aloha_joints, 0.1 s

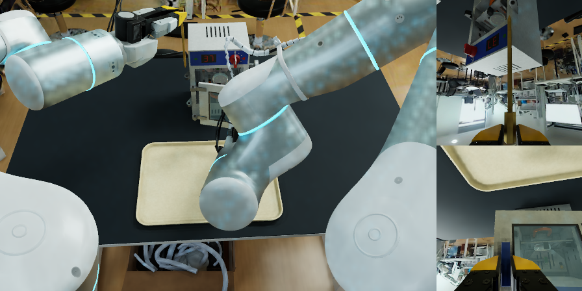R joints -134 40 9 134 -142 6 44, 719 -83 161, 84 -19 -51, 22 97 0, 10. L joints 103 61 16 96 125 104 48, 847 86 377, 75 -62 -24, 64 77 -1, 13. Camera 76 26 857, 62 -3 -79, -4 -100 1
[1.797, 1.066, 0.275, 1.677, 2.175, 1.810, 0.842, 0.09, -2.340, 0.701, 0.151, 2.347, -2.482, 0.100, 0.764, 0.08]

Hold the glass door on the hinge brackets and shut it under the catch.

[1.797, 1.066, 0.275, 1.677, 2.175, 1.810, 0.842, 0.00, -2.359, 0.613, 0.118, 2.151, -2.508, 0.204, 0.727, 0.00]
